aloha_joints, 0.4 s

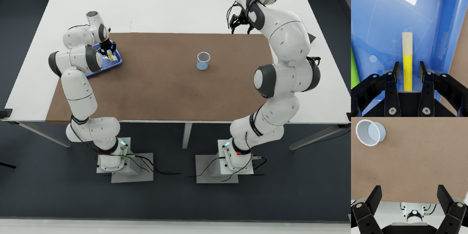R joints -2 0 5 -92 1 89 2, 540 -367 347, -6 3 -100, 3 -100 -3, 88. L joints 5 33 -2 -93 2 126 -26, 684 498 16, 0 0 -100, 51 -86 -1, 41. Camera -318 -5 1105, 41 0 -91, 0 -100 0
[0.092, 0.577, -0.040, -1.618, 0.030, 2.208, -0.445, 0.46, -0.042, -0.002, 0.084, -1.600, 0.026, 1.547, 0.036, 1.00]

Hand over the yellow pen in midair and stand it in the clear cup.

[0.101, 0.561, -0.046, -1.635, 0.022, 2.208, -0.432, 0.01, -0.042, -0.002, 0.084, -1.600, 0.026, 1.547, 0.036, 1.00]
